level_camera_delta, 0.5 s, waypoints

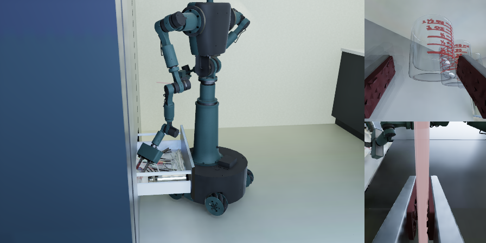R -43 524 2186, -32 0 -95, 1 -100 0, 5. L -241 892 1645, -49 73 -48, 72 3 -69, 51. Base. Camera 943, 0 34 94, 100 0 0

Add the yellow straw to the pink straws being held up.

R500500500500500500498 L526476544555470522499 B500500500
